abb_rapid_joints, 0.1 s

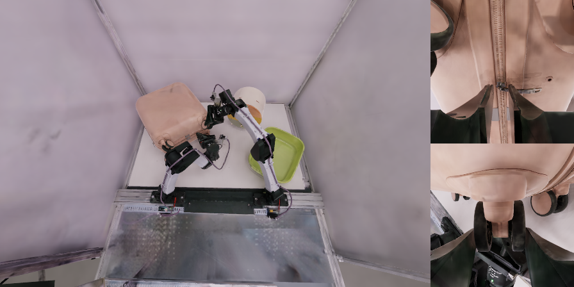R joints 33 133 139 -58 -32 21, 404 70 203, 15 73 -67, 44 -65 -62, 48. L joints -50 118 46 68 -72 87, 371 131 123, 93 37 -2, -2 1 -100, 13. Camera -165 19 969, 49 1 -87, 2 -100 0
T_ROB_R: MoveAbsJ [32.5,133.4,138.9,-57.8,-32.3,21.2], vmax, fine, tool0;
T_ROB_R: g_MoveTo 48.1;
T_ROB_L: MoveAbsJ [-50.0,118.4,46.3,68.4,-71.5,87.2], vmax, fine, tool0;
T_ROB_L: g_MoveTo 12.9;

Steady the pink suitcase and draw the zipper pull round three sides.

T_ROB_R: MoveAbsJ [33.8,135.7,140.1,-59.3,-36.2,24.1], vmax, fine, tool0;
T_ROB_R: g_MoveTo 3.8;
T_ROB_L: MoveAbsJ [-51.2,123.1,55.6,64.0,-69.3,86.9], vmax, fine, tool0;
T_ROB_L: g_MoveTo 0.0;
